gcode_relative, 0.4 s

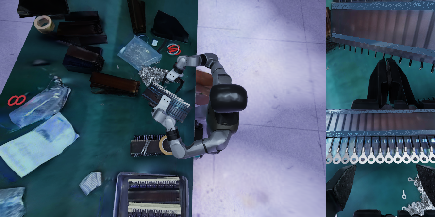R 257 -147 154, 36 65 -67, 87 -50 -1, 81. L 315 -32 150, 19 -49 -85, -87 31 -37, 0. Camera 243 301 1208, 3 -30 -95, -100 -10 -1

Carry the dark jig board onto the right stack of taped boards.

T1 G91 G1 X5.2 Y23.4 Z27.0 A-0.1 B-0.2 C1.4 S82.0
T2 G91 G1 X4.9 Y28.7 Z24.4 A-1.3 B-2.8 C0.8 S0.0
